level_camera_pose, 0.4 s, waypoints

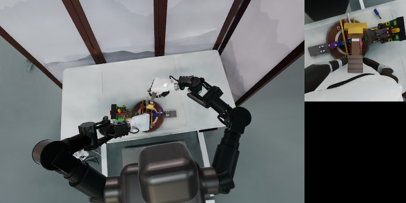R -6 952 397, -29 92 -26, -95 -24 18, 23, tips -30 131 183, -35 170 191, -34 130 137, -57 133 135, -75 133 133. L -68 964 248, -14 97 21, 98 17 -10, 34, tips 49 125 183, 55 174 190, 48 129 136, 70 130 131, 89 132 128. Camera 1244, -1 93 36, 100 2 0
R498738349471592474405476518023t500500500i500500500m500500500r500500500l500500500 L483741312486597521598517490034t500500500i500500500m500500500r500500500l500500500

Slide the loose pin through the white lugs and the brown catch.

R498738349471592475405475519000 L480743308508600503600492499031
